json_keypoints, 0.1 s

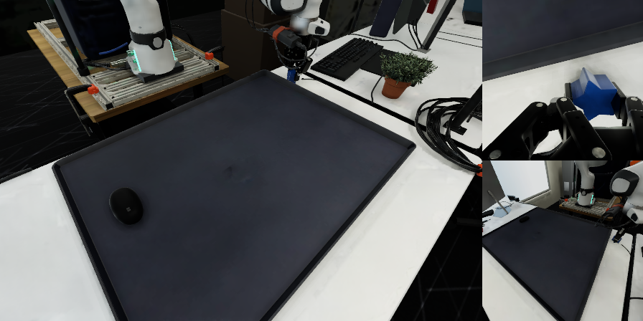R 385 387 24, 0 0 -100, -98 22 0, 42. Camera 908 -360 467, -50 47 -73, 66 75 3
{"arm": {"points": [385.1, 386.7, 143.8, 415.1, 379.9, 23.7, 354.3, 393.5, 23.9]}}

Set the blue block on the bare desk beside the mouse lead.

{"arm": {"points": [383.9, 388.1, 143.8, 394.1, 385.8, 23.8, 372.2, 390.6, 23.9]}}
